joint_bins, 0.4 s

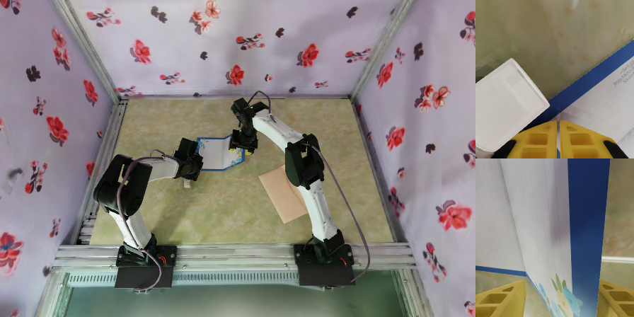R joints 32 134 119 -67 -13 37, 393 -17 73, -1 25 -97, -8 -96 -25, 44. L joints -23 101 47 -5 1 -89, 354 152 13, 47 -20 -86, 79 -35 51, 0. Camera -175 -1 960, 51 -1 -86, -1 -100 0

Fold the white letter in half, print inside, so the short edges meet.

139 138 149 138 111 146 119 128 128 128 128 128 128 0
